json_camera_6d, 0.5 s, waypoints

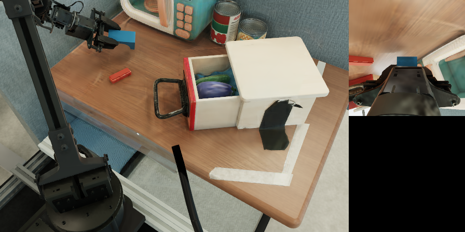R -134 -176 705, 78 22 58, -1 -93 36, 29. Camera 504, 0 -61 -79
{"arm": {"position": [-0.134, -0.176, 0.705], "rotation": [-0.624, 0.283, 0.728, -0.007, -0.934, 0.358], "gripper": 0.029}}

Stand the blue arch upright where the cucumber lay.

{"arm": {"position": [-0.135, -0.154, 0.727], "rotation": [-0.490, 0.608, 0.624, -0.212, -0.778, 0.592], "gripper": 0.000}}
